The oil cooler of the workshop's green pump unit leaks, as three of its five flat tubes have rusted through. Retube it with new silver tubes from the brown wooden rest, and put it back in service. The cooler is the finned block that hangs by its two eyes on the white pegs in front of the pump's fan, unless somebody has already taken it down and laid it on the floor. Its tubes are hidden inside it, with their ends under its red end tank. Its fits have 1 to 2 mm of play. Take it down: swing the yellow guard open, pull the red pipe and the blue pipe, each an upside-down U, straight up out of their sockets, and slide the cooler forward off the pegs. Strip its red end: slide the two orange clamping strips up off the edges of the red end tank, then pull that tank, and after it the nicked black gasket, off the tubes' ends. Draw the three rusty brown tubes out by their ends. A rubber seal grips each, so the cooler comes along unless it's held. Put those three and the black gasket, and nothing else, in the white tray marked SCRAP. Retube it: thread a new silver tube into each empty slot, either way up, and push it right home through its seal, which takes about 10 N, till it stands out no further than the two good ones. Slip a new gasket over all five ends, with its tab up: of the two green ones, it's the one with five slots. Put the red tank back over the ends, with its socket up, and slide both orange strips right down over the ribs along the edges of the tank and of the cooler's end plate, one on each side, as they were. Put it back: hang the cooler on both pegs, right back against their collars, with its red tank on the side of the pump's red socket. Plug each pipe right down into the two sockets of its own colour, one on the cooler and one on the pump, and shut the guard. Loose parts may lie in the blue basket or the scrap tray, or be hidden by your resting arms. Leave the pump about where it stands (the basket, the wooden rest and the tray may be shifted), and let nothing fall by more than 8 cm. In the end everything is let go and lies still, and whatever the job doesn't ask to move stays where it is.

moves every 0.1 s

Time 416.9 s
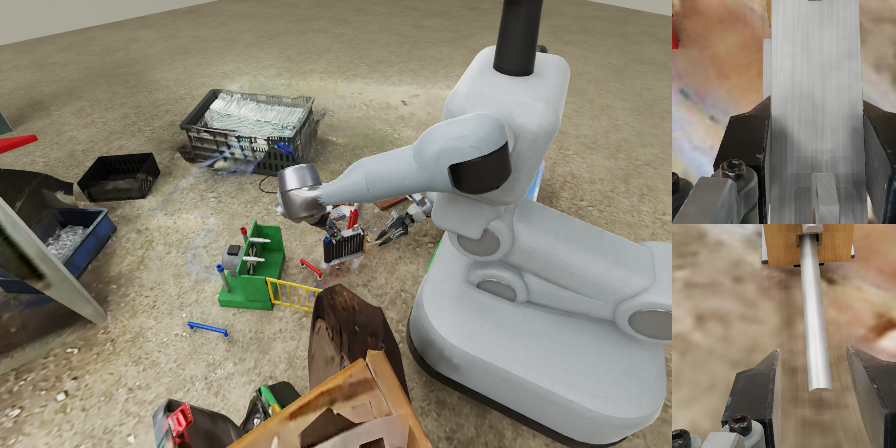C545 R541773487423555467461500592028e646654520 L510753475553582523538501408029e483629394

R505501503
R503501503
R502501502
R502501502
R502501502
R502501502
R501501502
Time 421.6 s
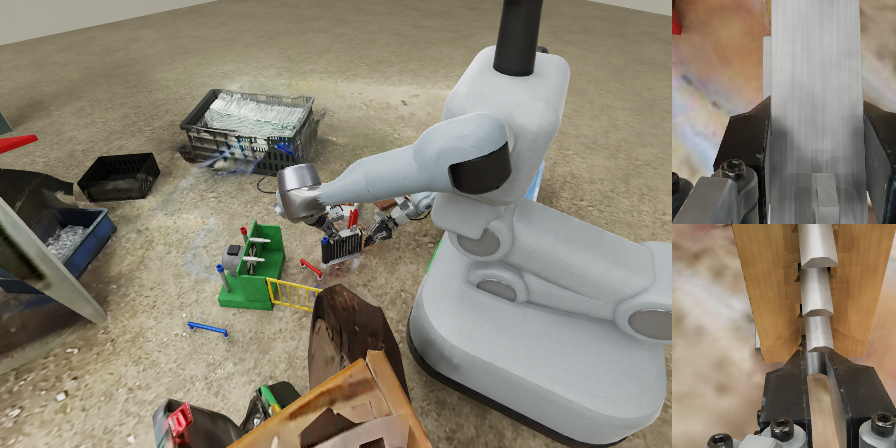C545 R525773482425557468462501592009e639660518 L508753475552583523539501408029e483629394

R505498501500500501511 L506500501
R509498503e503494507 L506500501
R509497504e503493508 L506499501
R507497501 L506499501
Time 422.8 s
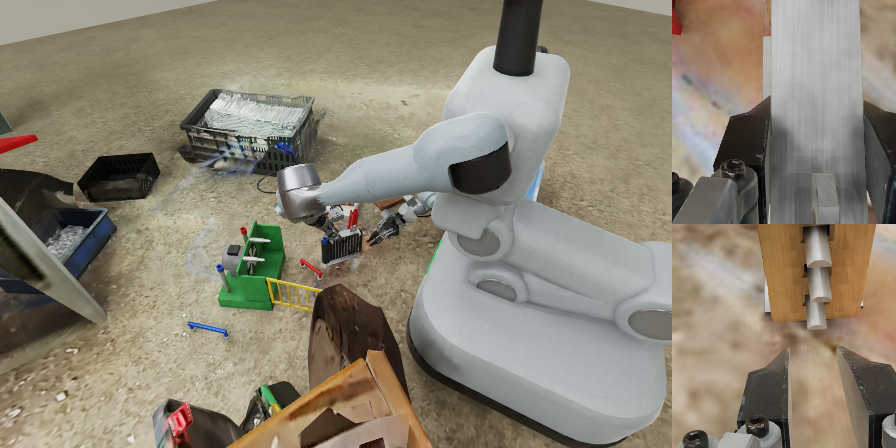C545 R532771484424557468461501592020e643655521 L508753475552583523539501408029e483629394

R504498502 L506500501
R503498502 L506500501
R503498502 L506499501
R503498502 L506499501
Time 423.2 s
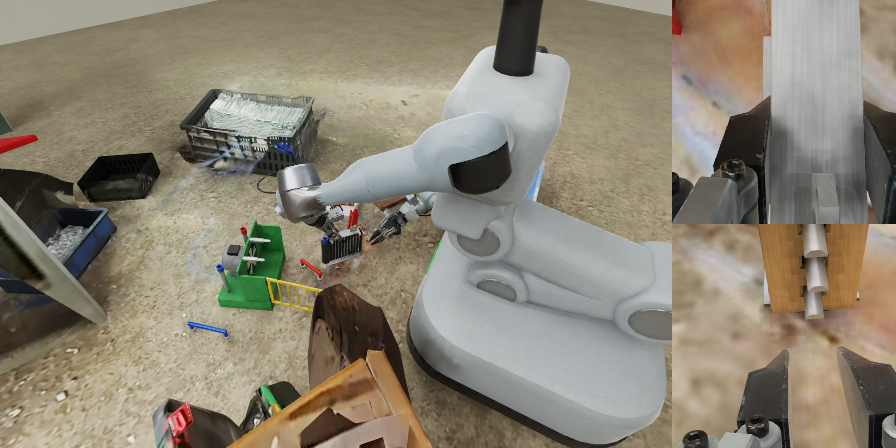C545 R533770485424557468461501592020e644654522 L508753475552583523539501408029e483629394

R504498502 L506500501
R504498502 L506500501
R502498502 L506499501
L506499501
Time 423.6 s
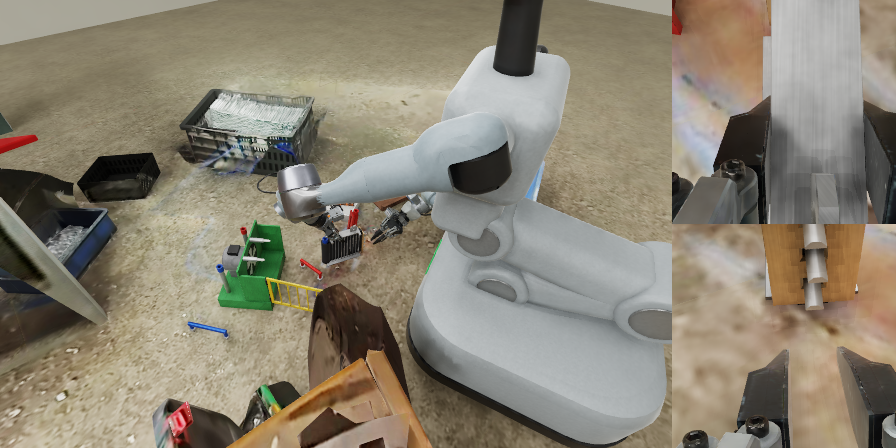C545 R535770485424557468461501592020e644653523 L508753475552583523539501408029e483629394

L506500501
L506500501
L506499501
L506499501
L506500501
L506500501
L506499501
L506499501
L506500501
L506500501
L506499501
L506499501
R495501498 L506500501
R489503497 L506500501
R484503495 L506499501
R485504496 L506499501
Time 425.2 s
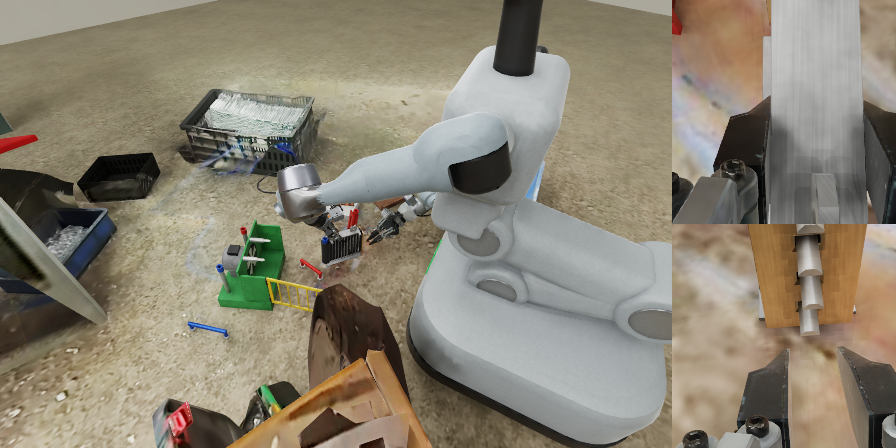C545 R531770484424556468462501593020e643655522 L508753475552583523539501408029e483629394

R487505495 L506500501
R488507495501499499500 L506500501
R489508494 L506499501
R490507495 L506499501
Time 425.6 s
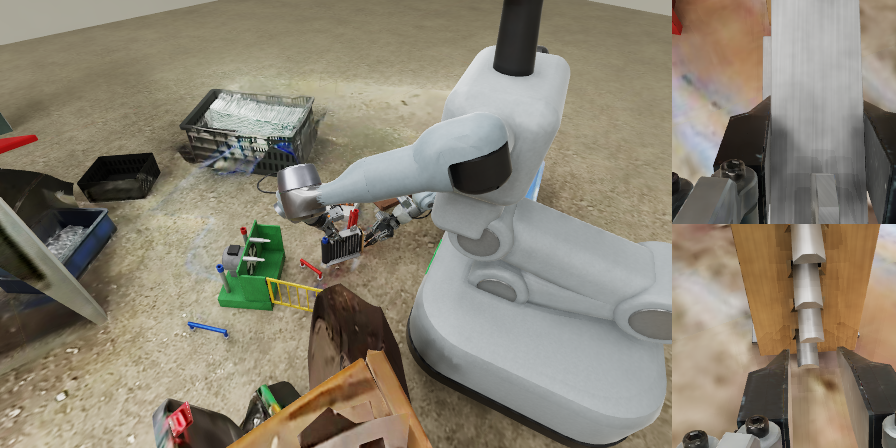C545 R526772483424557468462500592020e639658520 L508753475552583523539501408029e483629394

R495505497500499499480 L506500501
R499503498500499499480 L506500501
R500502499500500500489 L506499501
R501502500500500500494 L506499501
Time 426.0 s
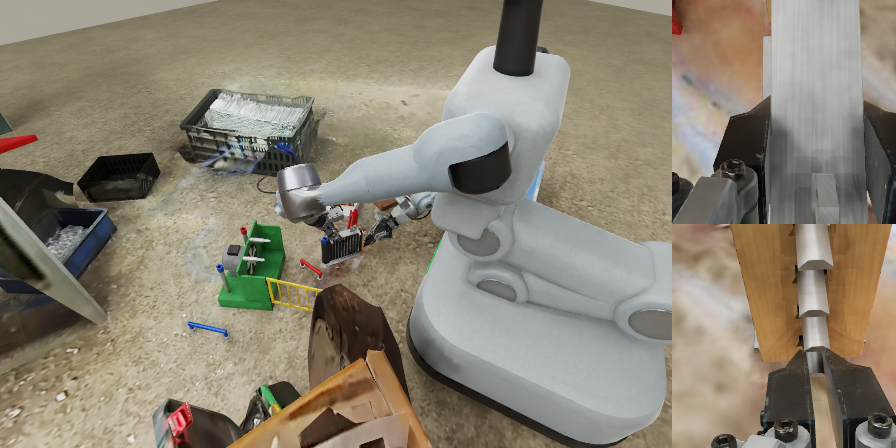C545 R525772482424557468461501592008e638659520 L508753475552583523539501408029e483629394

R501502500500500500494 L506500501
R500502500500500500494 L506500501
R498501498 L506499501
R495500497 L506499501
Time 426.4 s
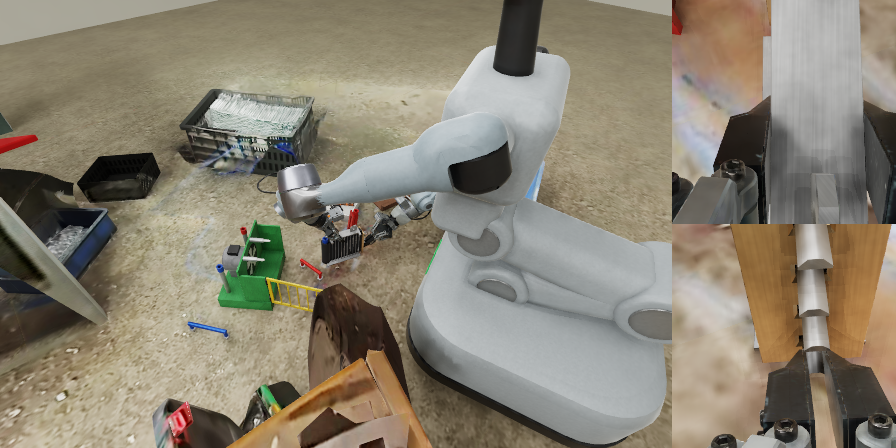C545 R525772482424557468461501592008e638659519 L508753475552583523539501408029e483629394

R493500496 L506500501
R491500496 L506500501
R491500496 L507499501
R493500496 L508499501
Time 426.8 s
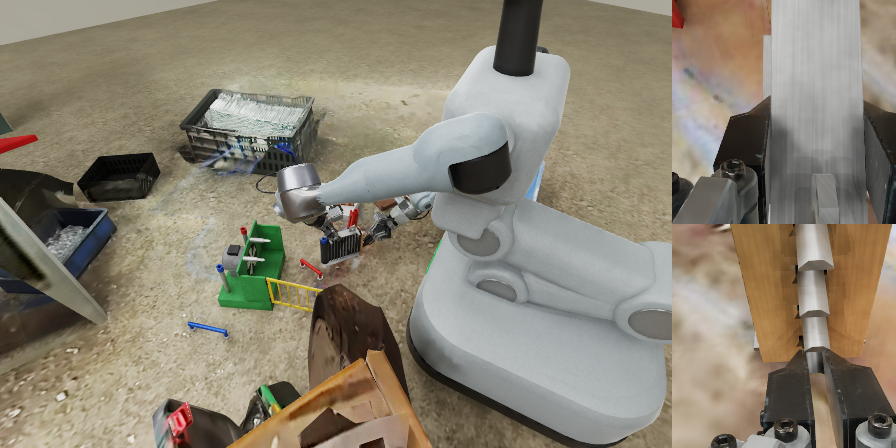C545 R524772482424557468461501592008e638659519 L506753475551583523539501408029e483629394

R498501498500500500514 L509499502
R502501499500500500514 L510499502
R506500501500500500511 L510499502
R510499503 L510499502
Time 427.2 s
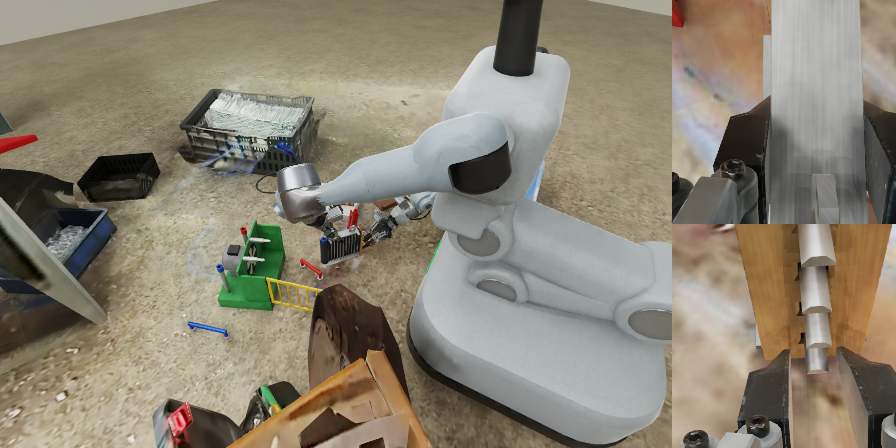C545 R525772482424557468462501592020e638659520 L506753475551583523539501408029e483629394

R510498503 L510499502
R508497502 L510499502
R507498502 L510499502
R507498502 L510499502
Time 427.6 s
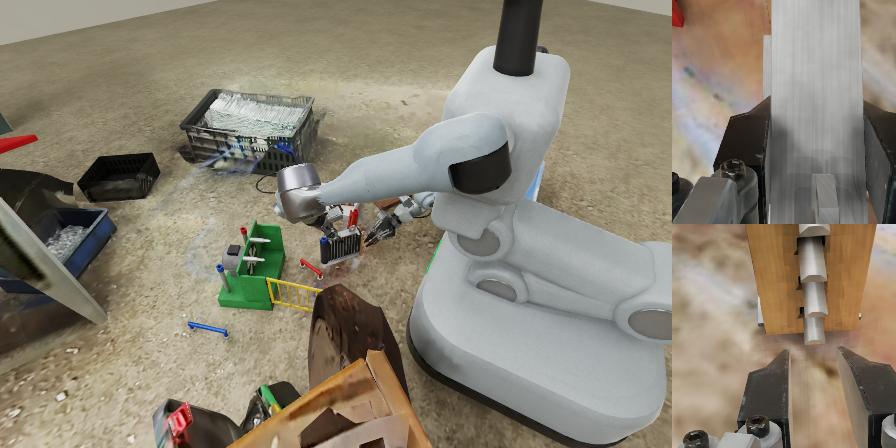C545 R528771484424557468461501592020e640657521 L506753475551583523539501408029e483629394

R505498501e500495506 L510499502
R504499501e500496505 L510499502
R504499500 L510499502
R504498501 L510499502
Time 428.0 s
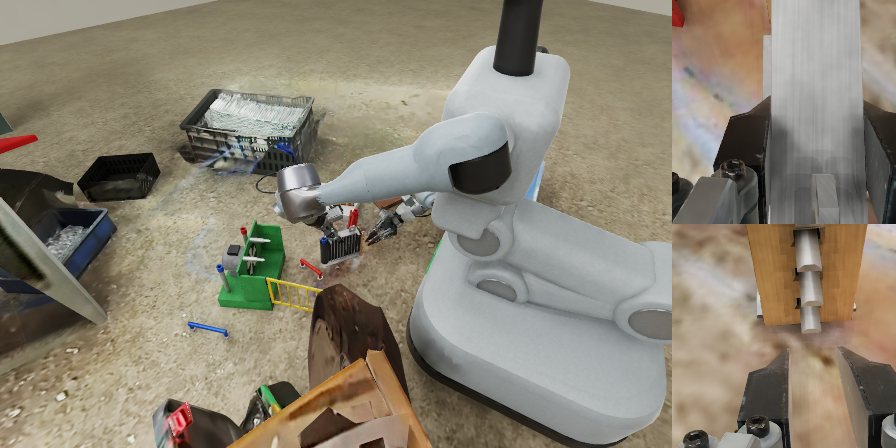C545 R530771484424557468462500592020e641655522 L506753475551583523539501408029e483629394

R505499501 L510499502
R505499500 L510499502
R505499500 L510499502
R505499501 L510499502
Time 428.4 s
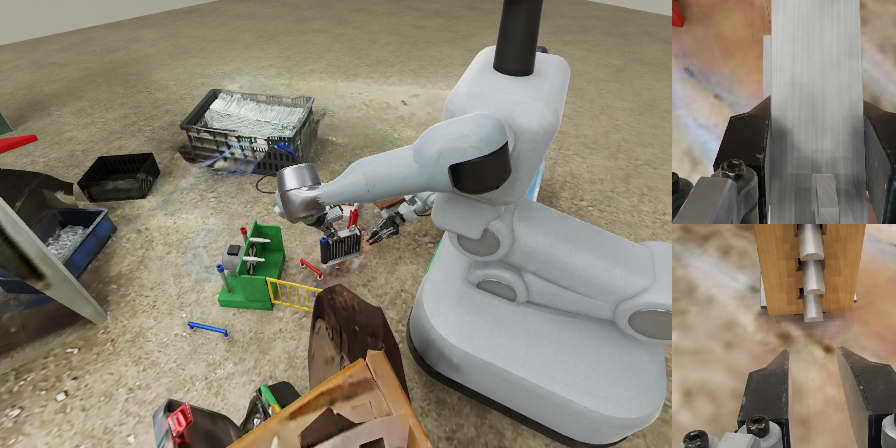C545 R532770485424557468461501592020e642654523 L506753475551583523539501408029e483629394

R504499502 L510499502
R504498502 L510499502
R504498501 L510499502
R505499501 L510499502
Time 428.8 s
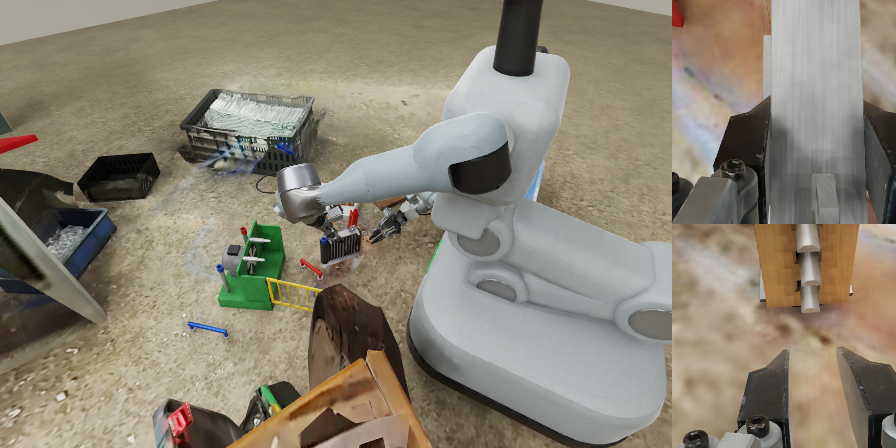C545 R533770486424557468461500592020e643653524 L506753475551583523539501408029e483629394

R503499500 L510499502
L510499502
L510499502
L510499502
L510499502
L510499502
L510499502
L510499502
L510499502
L510499502
L510499502
L510499502
L510499502
L510499502
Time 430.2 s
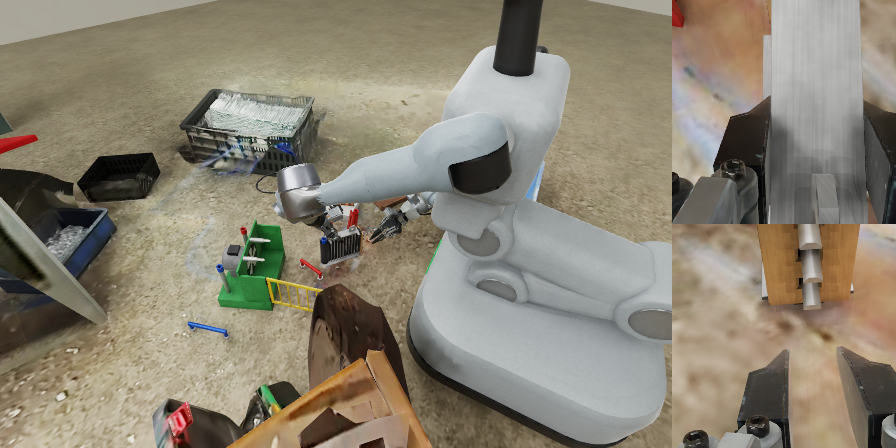C545 R534769486424557468461501592020e644653524 L506753475551583523539501408029e483629394

R505498503501499498524 L510499502
R510495505502498497524 L510499502
R512493506502498497517 L510499502
R512493504502498497505 L510499502
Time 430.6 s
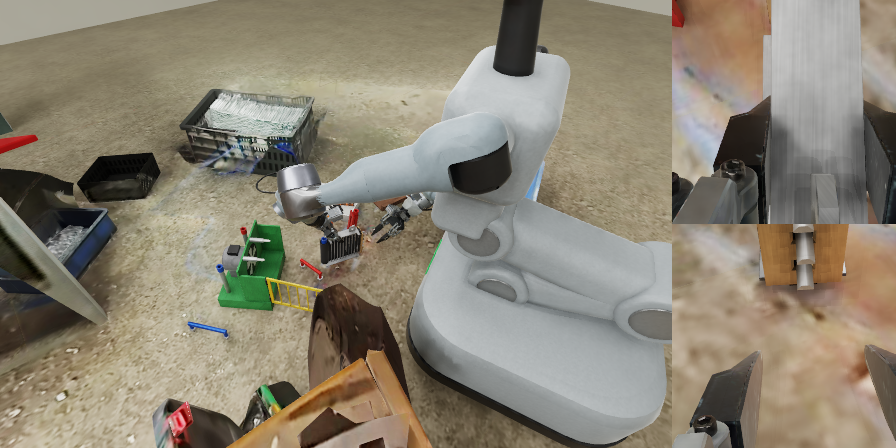C545 R538768488428561468460500592044e646649527 L506753475551583523539501408029e483629394

R511492504502498497500 L510499502
R511492504502498497500 L510499502
R512493503502498497500 L510499502
R510494502502498497500 L510499502
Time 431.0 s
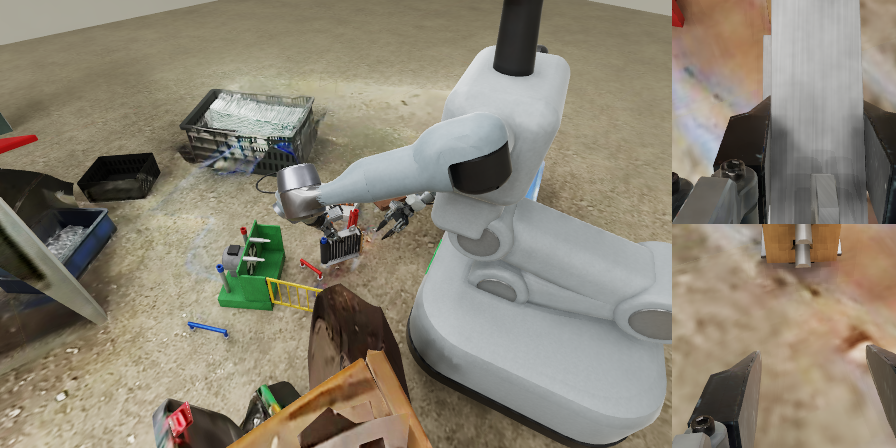C545 R543765490431566469458499591044e648643530 L506753475551583523539501408029e483629394

R510494503502498497500 L510499502
R510493503501498497500 L510499502
R512494504502498497500 L510499502
R513493504502498497500 L510499502
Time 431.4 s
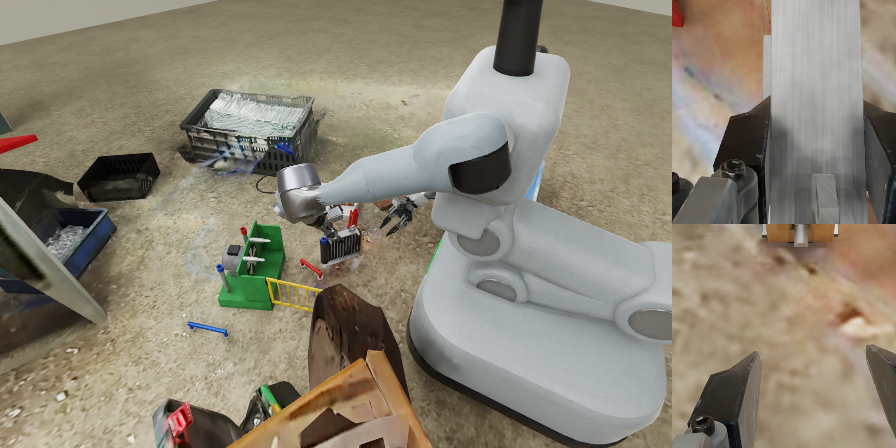C545 R547763493435569469456498590044e649638533 L506753475551583523539501408029e483629394

R513493504502498496500 L510499502
R512493504502498496500 L510499502
R511493503502498497500 L510499502
R510495502501498498500 L510499502
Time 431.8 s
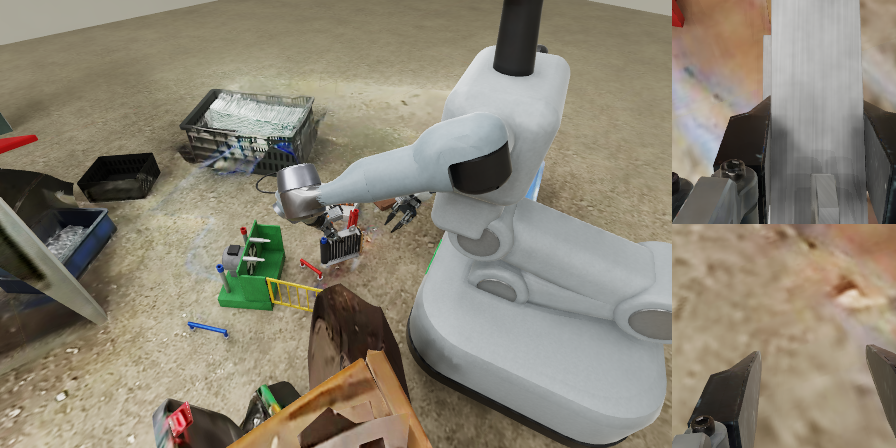C545 R551760495439573470453497588044e651633536 L506753475551583523539501408029e483629394

R510495503501498497500 L510499502
R512494503502498496500 L510499502
R512493504502498497500 L510499502
R512493503502498497500 L510499502
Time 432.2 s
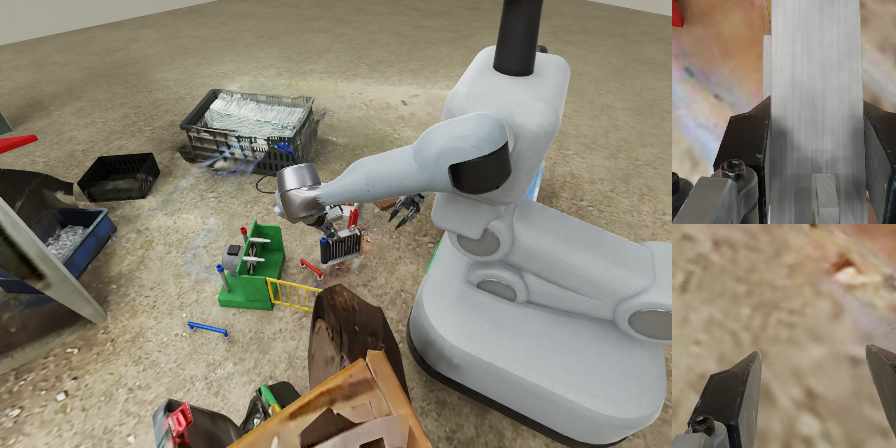C545 R556758497443577471451497587044e652628539 L506753475551583523540501408029e483629394

R514494504502498496500 L510499502
R513493503501497496500 L510499502
R513493504501497497500 L510499502
R509495503502498498500 L510499502
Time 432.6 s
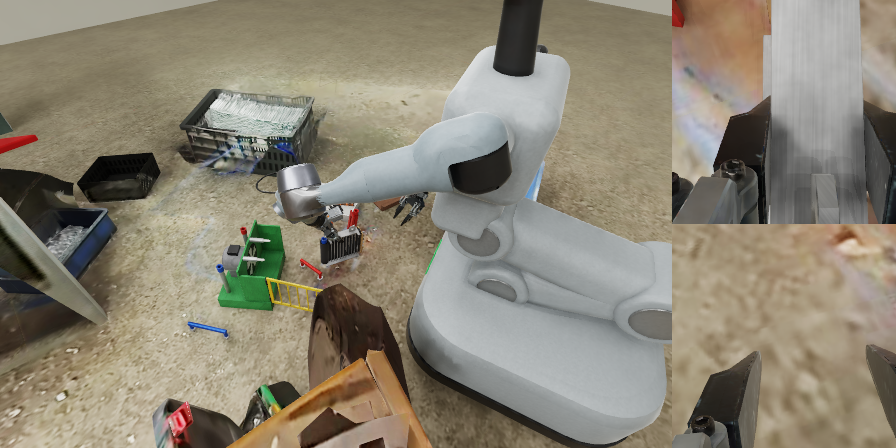C545 R561756500448580471448497586044e652622541 L506753475551583523540501408029e483629394

R510495503502499497500 L510499502
R512494502502498496500 L510499502
R513494505502498496500 L510499502
R512493504501498497500 L510499502
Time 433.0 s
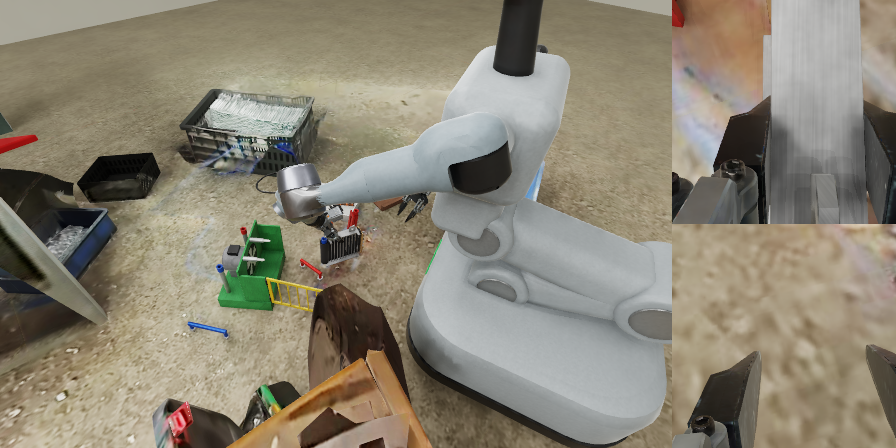C545 R565753502452584473447497585044e653617543 L506753475551583523540501408029e483629394

R513493504502498497500 L510499502
R514494504502498496500 L510499502
R513494503502498496500 L510499502
R510495503501498497500 L510499502
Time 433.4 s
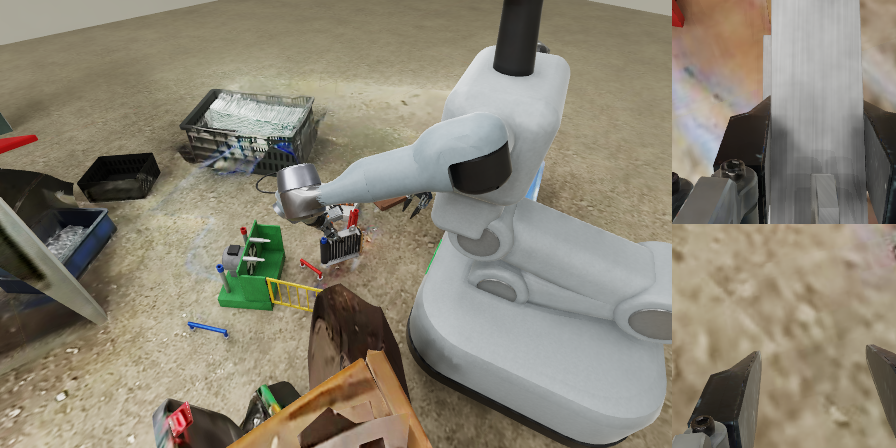C545 R570751504457587475445497583044e653612544 L506753475551583523540501408029e483629394

R510495502501498497500 L510499502
R512494504502498497500 L510499502
R512493504502498497500 L510499502
R513494504502498496500 L510499502
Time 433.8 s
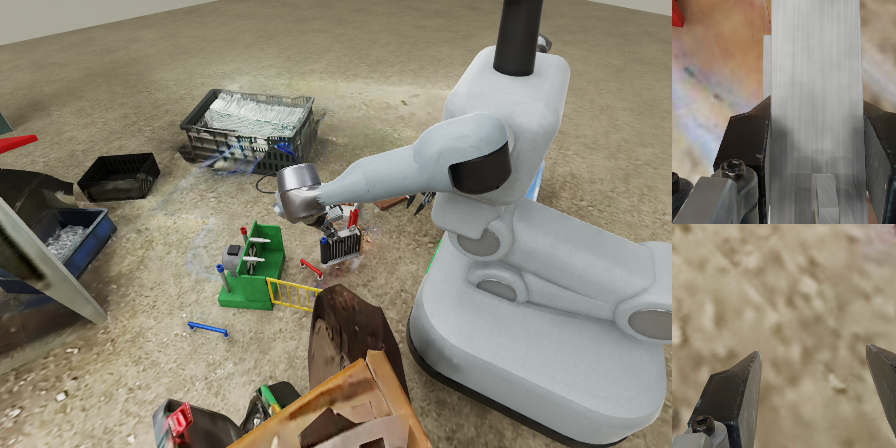C545 R574749506461589476443497582044e653608545 L506753475551583523540501408029e483629394

R513494504502498496500 L510499502
R513493504502497497500 L510499502
R513493504501497497500 L510499502
R511495503501498497500 L510499502
